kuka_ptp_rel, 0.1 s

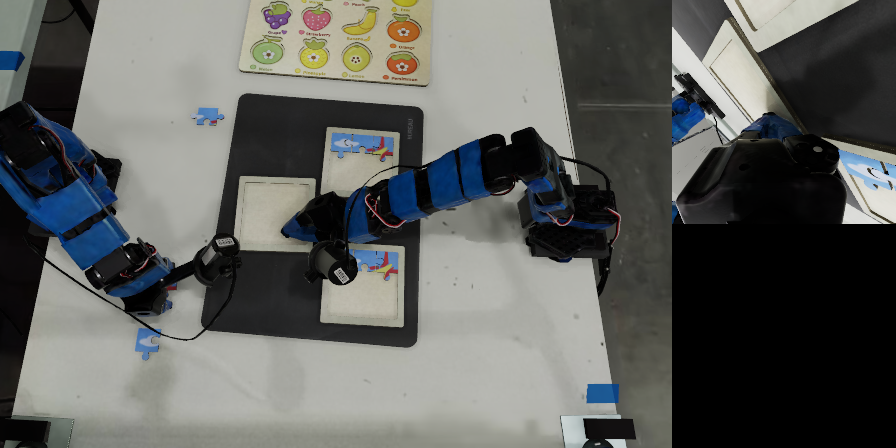R joints -5 37 5 -3 148, -49 27 9, -10 77 -63, -50 -59 -64, 0. L joints 49 7 27 56 148, -142 195 14, 0 -2 -100, -99 -10 0, 45. Camera -266 -31 681, 33 1 -94, 7 -100 2

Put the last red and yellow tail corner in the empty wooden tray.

R: PTP_REL {A1 0.03, A2 0.18, A3 -0.04, A4 -0.14, A5 0.03}
R: GRIP(2.0)
L: PTP_REL {A1 0.00, A2 -0.13, A3 0.21, A4 -0.15, A5 0.00}
L: GRIP(45.6)
